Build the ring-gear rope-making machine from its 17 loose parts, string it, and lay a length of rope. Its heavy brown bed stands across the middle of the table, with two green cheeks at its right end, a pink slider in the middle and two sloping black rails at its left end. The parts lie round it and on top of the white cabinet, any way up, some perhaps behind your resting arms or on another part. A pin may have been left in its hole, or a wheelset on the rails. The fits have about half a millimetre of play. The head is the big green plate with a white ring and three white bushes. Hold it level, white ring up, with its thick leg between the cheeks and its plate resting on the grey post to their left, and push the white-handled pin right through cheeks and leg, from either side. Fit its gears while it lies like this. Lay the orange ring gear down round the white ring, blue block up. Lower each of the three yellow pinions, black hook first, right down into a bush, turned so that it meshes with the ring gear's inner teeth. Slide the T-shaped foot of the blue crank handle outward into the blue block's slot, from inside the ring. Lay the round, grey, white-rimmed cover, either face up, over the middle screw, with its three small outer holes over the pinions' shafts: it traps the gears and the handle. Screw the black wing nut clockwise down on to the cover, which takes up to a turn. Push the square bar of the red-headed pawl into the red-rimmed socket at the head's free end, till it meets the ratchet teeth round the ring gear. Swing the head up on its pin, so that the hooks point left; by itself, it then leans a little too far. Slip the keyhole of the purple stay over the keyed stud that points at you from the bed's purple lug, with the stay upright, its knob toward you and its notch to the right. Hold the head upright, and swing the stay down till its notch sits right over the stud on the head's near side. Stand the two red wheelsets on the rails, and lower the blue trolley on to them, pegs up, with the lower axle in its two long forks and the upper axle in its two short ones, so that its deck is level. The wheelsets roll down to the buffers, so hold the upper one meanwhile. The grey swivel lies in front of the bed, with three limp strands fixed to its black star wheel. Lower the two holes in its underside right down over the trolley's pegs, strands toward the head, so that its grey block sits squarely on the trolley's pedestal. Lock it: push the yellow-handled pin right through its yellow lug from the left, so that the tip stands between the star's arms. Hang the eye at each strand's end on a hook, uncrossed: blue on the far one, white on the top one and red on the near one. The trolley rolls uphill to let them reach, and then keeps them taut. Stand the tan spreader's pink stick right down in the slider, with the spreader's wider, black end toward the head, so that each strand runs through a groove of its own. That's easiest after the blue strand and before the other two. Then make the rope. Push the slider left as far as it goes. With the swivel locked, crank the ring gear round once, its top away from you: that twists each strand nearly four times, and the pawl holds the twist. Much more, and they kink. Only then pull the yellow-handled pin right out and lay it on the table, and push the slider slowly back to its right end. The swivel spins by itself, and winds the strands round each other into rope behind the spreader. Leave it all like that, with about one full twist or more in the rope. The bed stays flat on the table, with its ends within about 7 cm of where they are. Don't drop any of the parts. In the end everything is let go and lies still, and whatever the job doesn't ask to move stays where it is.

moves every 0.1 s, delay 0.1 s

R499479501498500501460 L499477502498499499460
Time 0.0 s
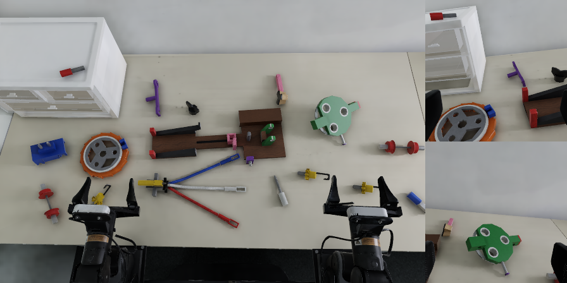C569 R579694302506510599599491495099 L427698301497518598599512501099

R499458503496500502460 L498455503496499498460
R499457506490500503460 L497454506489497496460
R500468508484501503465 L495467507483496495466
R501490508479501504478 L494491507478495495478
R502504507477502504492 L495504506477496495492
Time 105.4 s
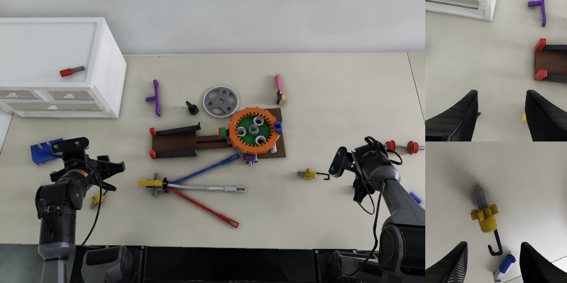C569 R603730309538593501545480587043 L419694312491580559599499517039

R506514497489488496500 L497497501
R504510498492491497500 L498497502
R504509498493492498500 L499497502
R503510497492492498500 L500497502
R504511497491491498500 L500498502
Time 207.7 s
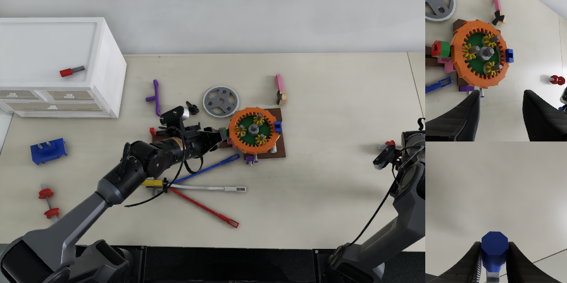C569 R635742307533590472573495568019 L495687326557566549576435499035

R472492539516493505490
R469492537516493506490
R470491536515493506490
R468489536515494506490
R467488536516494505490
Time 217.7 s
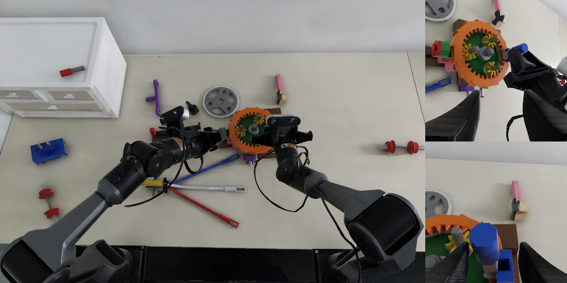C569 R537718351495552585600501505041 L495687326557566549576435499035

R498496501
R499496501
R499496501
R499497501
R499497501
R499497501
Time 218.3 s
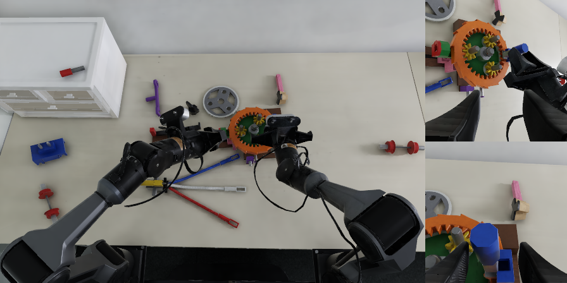C569 R537718351495552585600501505041 L495687326557566549576435499035

R499497501
R499498501
R499498501
R500498501
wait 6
R500493490
R500487481
R497474480502496504500
R495466483503492507500
R491455485505487510500
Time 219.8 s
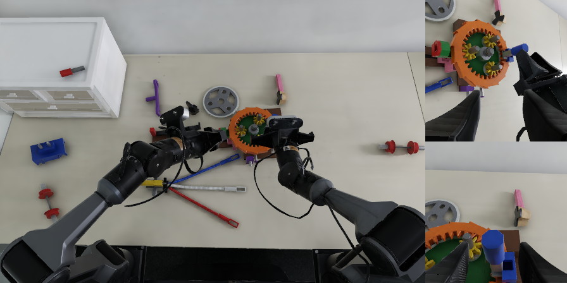C569 R536710348491548587600505507041 L495687326557566549576435499035

R489451485505485511500
R487456480503482510500
R483463476500480508500
R479481472494479504500
R477495470490479501500
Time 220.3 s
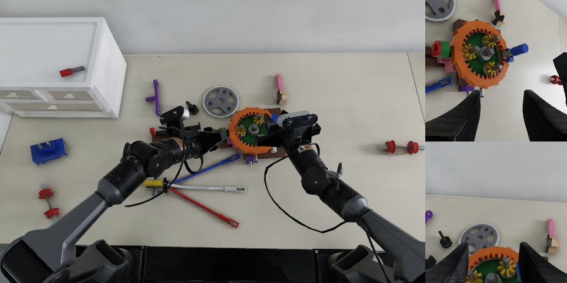C569 R530689341465538586594519530041 L495687326557566549576435499035

R480511470485482497500
R483522471482485494500
R490529475479490491500
R496533478479494489500
R503535484479498487500
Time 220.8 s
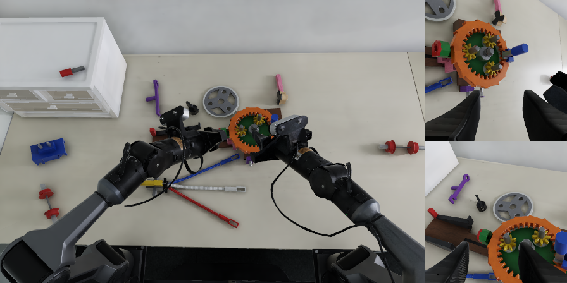C569 R523692330450555567586522546041 L495687326557566549576435499035

R506538488478500485500
R509536496479504484500
R512533501481506483500
R515530508483510484500
R516527513484512483500
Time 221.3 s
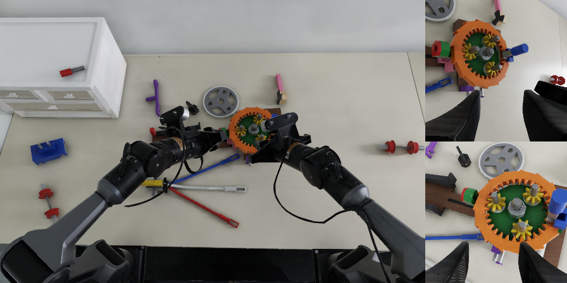C569 R526702329465578552591516538041 L495687326557566549576435499035

R516525519486514483500
R516524524488515483500
R516522524491515485500
R515519521493514487500
R513516517494512489500
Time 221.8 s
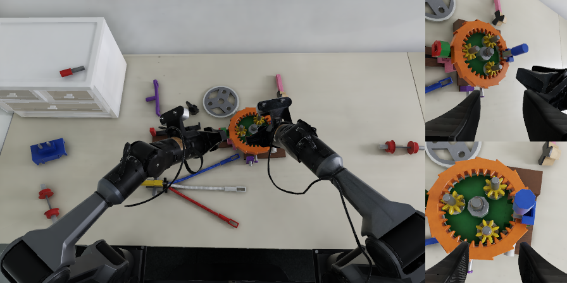C569 R531709338491589545598501519041 L495687326557566549576435499035

R510513509495508492500
R509512507496507493500
R508511506496507493500
R508511506497507493500
R508511505497506493500
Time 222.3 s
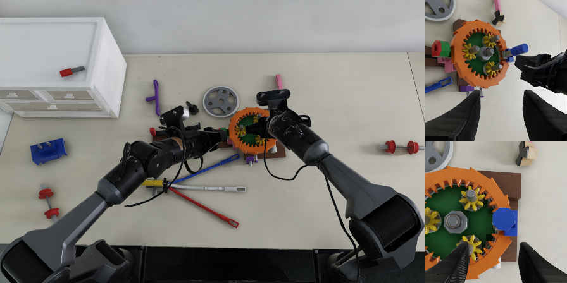C569 R534711344503590544599493507041 L495687326557566549576435499035

R507510504497505494500
R507510504497505494500
R507510504497505494500
R507510501497505495500
R505509499497503496500
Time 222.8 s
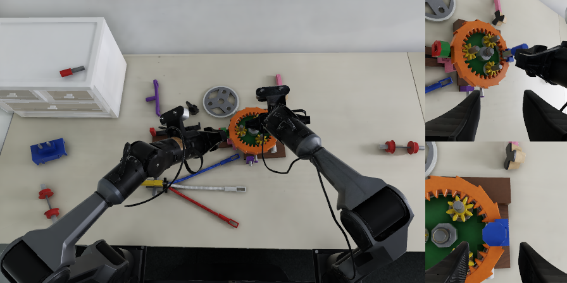C569 R536713348511590543599487501041 L495687326557566549576435499035

R504508497497502497500
R503507497497501497500
R503507496497501498500
R503507496496501498500
R502506497497501498500
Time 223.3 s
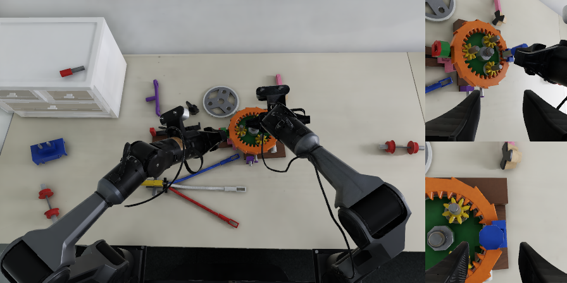C569 R536713348513590543599486500041 L495687326557566549576435499035

R502505497
R500502498
hold
hold
R501509504
R502518508
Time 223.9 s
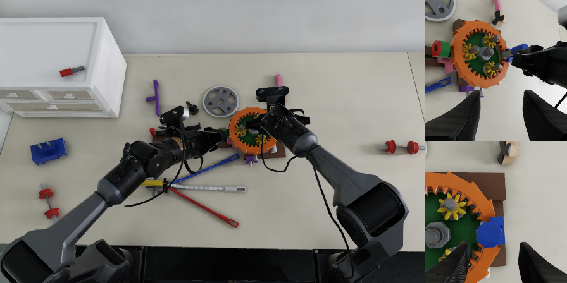C569 R537715347515590541599484499041 L495687326557566549576435499035

R503524509
R503526509
R505518507
R505515505
R506514504
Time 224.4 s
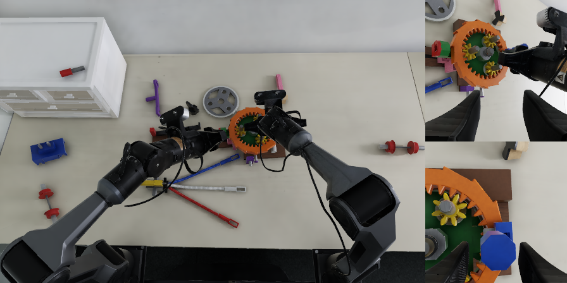C569 R536723349514591539599484500041 L495687326557566549576435499035

R506512503
R508508503
R509504503
R511502503
R511501503
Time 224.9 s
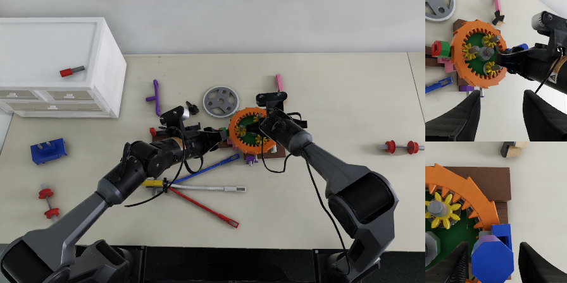C569 R538726350515591540599484499041 L495687326557566549576435499035

R511501502
R510499502
R510498502
R510497503
R508496503
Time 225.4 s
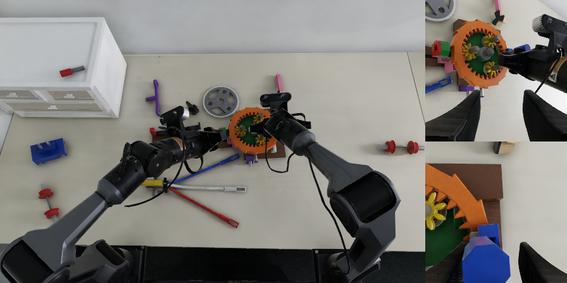C569 R541727350515591539599484499041 L495687326557566549576435499035

R506496503
R504496502
R504496502
R503496501
R503495502
R503496502
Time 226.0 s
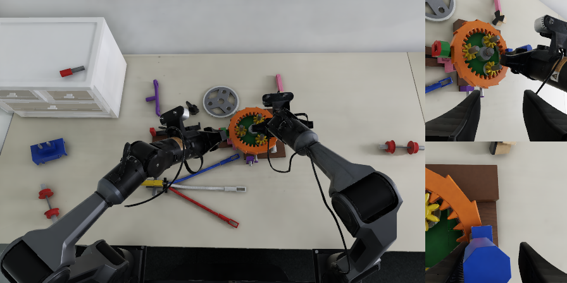C569 R542727350515591539599484499041 L495687326557566549576435499035

R502497501
hold
hold
hold
hold
R497493497500499499500 L504505513501502504516
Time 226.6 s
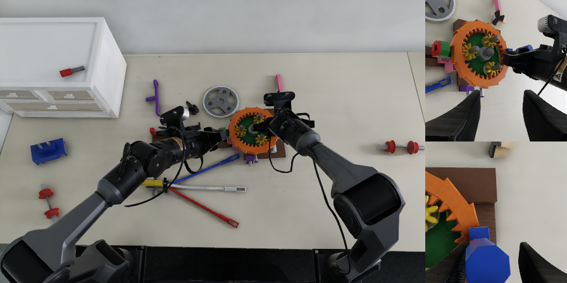C569 R543726350514590540599485499041 L495687326557566549576435499035

R494487494 L508509527502503508516
R493483492 L510511534503504511508
R492474487500500498500 L508514537504504512500
R490465484 L506516538504504513500
R490462482 L505516536503504512500
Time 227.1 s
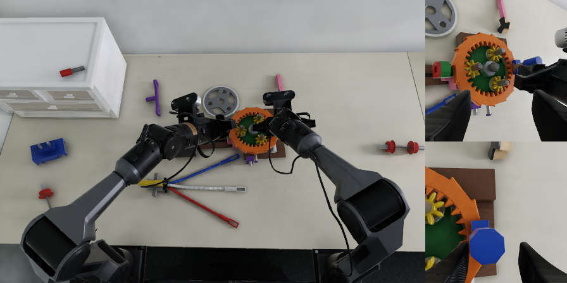C569 R542720348515590541599483500041 L499692337552570549582443494050

R492470480501496497500 L504518535503504512500
R494480476502493494500 L504520535503504512500
R496488476503491491500 L503520534502504511500
R499493478504490489500 L501523534502504512500
R501496480505490489500 L500524534502504512500
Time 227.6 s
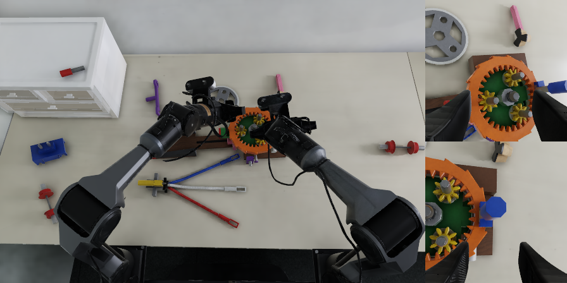C569 R539709341517587547597477508041 L501700352543576549589457488050

R501497482505491490500 L500523532502504511500
R500496483506490490500 L498525531502504511500
R499496484506489491500 L497527531502504511500
R499496485506489492500 L496526529502504511500
R498496486507489492500 L495528528502504511500
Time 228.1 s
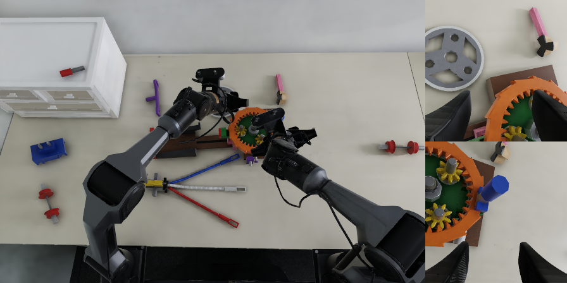C569 R540708334521580556590462521041 L502712365535580548594470482050

R497495487507489492500 L494529528501503511500
R496495488507489493500 L494528527501503511500
R496495488507488494500 L492529526501503511500
R495496487508488494500 L491530525501504511500
R494496488508488494500 L490529524501503510500
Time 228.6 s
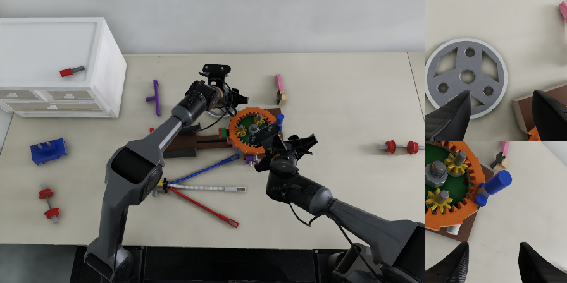C569 R541706328519572567581449531041 L501725376526584548596484477050

R494496489508488495500 L489531522501503510500
R494496489507487495500 L488531521501503510500
R494496489507488496500 L489529519501503510500
R494497492505492497500 L491519514500502507500
R493497490506489497500 L494508507500501504500
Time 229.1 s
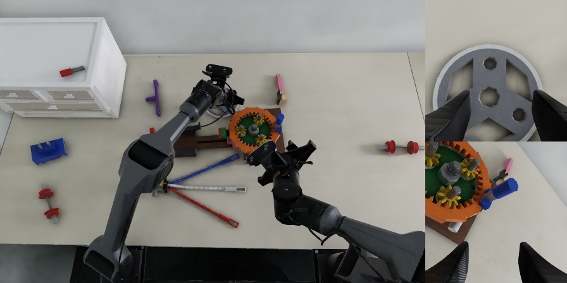C569 R539704324512564576570440539041 L497740385517586548596496473050

R492497487508485495500 L496499503
R491497484509483495500 L498495502
R491497485509484496500 L498495502
R491498487507486497500 L498496502
R492498490506489498500 L498497501
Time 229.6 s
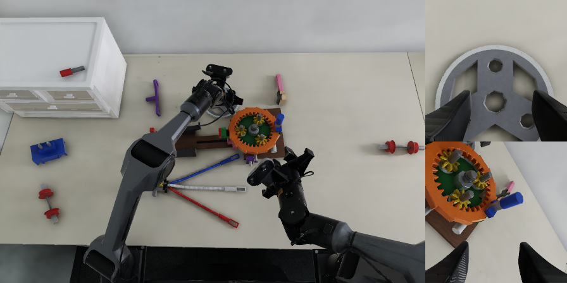C569 R537703319499555584556431546041 L496741386516587547596498472050

R493499491505490498500 L498498500
R493499491505491499500
R493499491504491499500
R494499491504492499500
R495500494503495500500
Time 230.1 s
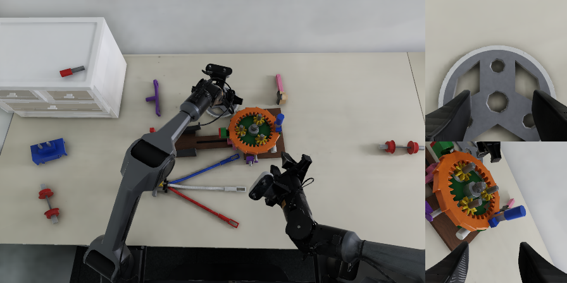C569 R535703315489549586546426549041 L496741386515587547596499472050

R497500497
R498499499
hold
hold
hold
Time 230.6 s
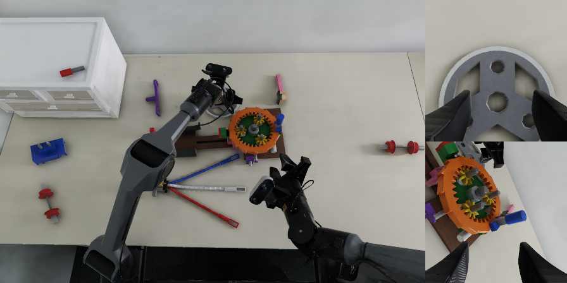C569 R534703315486548587544425549041 L496740386515587548596499472050

hold
hold
hold
hold
hold
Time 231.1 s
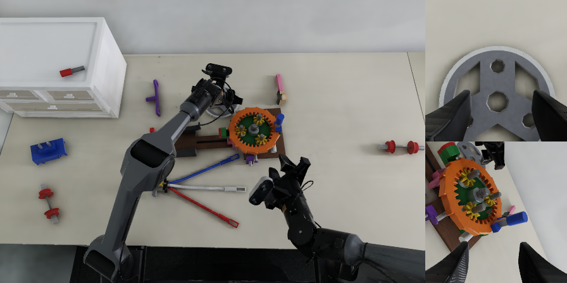C569 R534703314485548587545425549041 L496740386515587548596499472050

L501508505
L501514509
L502517511500500501500
L501515507
L501513505
L502511505
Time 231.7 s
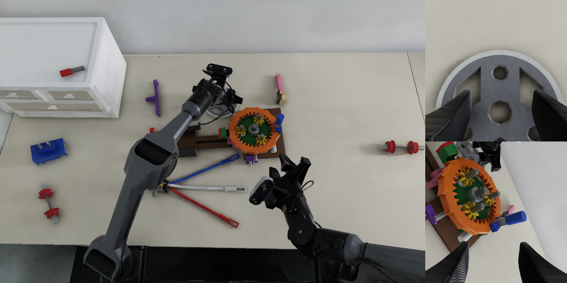C569 R534702314485547587545425548041 L496744389515587548596499472050

L502510506
L502511506
L501510505
L502510505
L502510505
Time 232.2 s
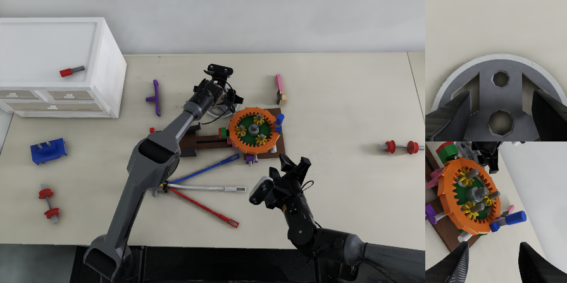C569 R534702314485547587545425548041 L497747391514587548596500472050

L502508504
L501506502
L501505501
L501504501
L501503501
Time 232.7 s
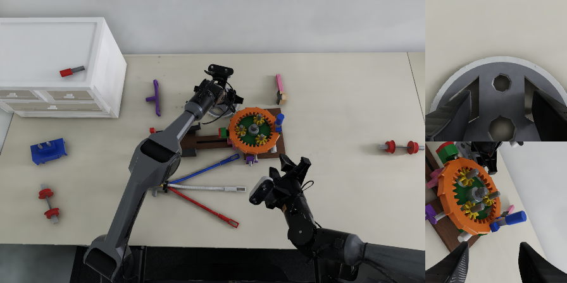C569 R534702314485547587545425548041 L497749391514587548596500472050

L501503501
L501503500
L501502500
hold
hold
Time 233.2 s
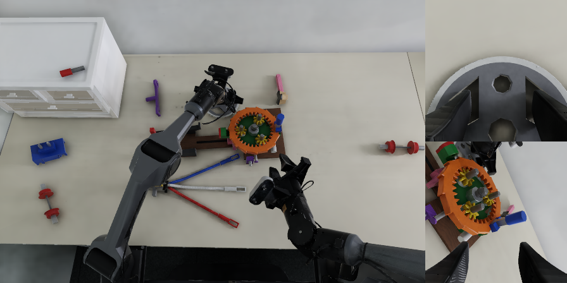C569 R534702314485547587545425548041 L497750392514587548596500472050

L501500500500499500460
L500500499500499500460
L500500499500500500462
L500500499500500500463
L500500499500500500463
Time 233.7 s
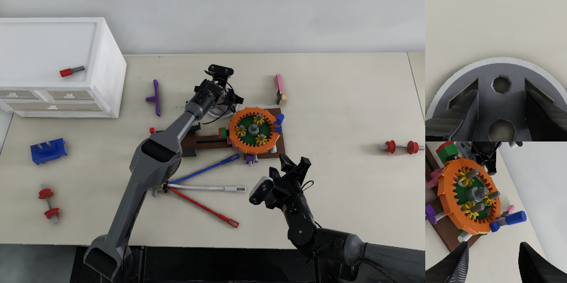C569 R534702314485547587545425548041 L497750392514587548596500472038

hold
hold
hold
hold
L500488500
L500476500
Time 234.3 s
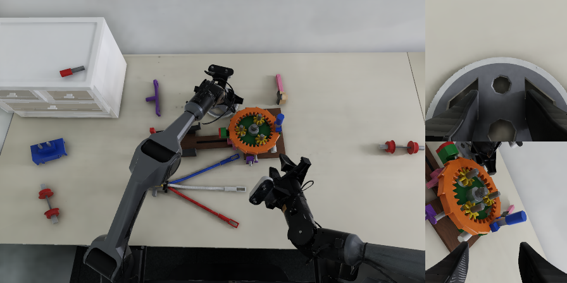C569 R534702314485547587545425548041 L497750392514587548596500472038

L504458498502499498490
L510440498504498495490
L517428496507496492490
L524426491507496491490
L531433479505499493490
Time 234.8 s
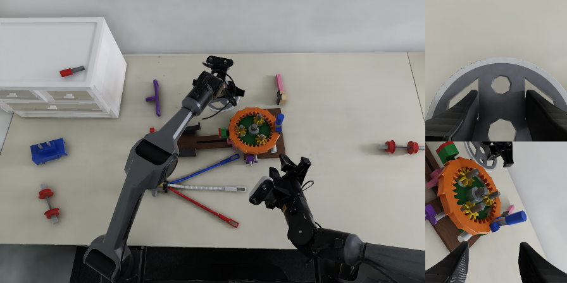C569 R534702314485547587545425548041 L498734391515585550597497476038

L534440469503502496490
L532456464501504500490
L529471463500506503490
L526481463498507505490
L516489475499505504490
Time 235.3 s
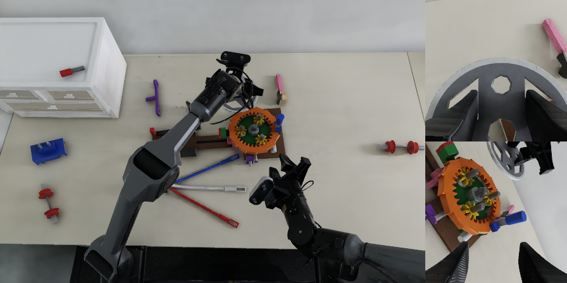C569 R534702314485547587545425548041 L511715378520584551596495472038

L514491474499506505490
L516490470499507507490
L518490466498508508490
L515491472499507506490
L513491476500507505490
